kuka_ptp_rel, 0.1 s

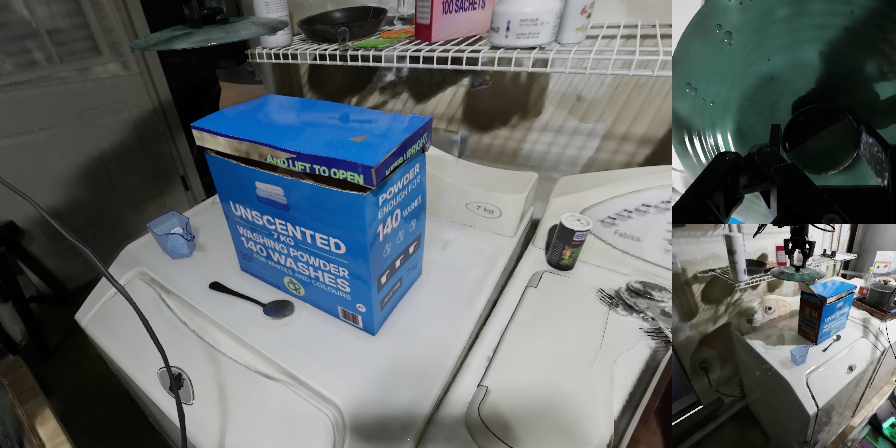R joints 16 2 -10 -84 -1 87 82, 565 54 408, 0 -1 -100, 97 26 0, 55. Camera 194 -504 439, 61 55 -57, 63 -78 -9

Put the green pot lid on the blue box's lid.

PTP_REL {A1 -0.63, A2 -0.42, A3 -0.64, A4 -0.49, A5 -0.09, A6 0.09, A7 -1.29}
GRIP(14.7)
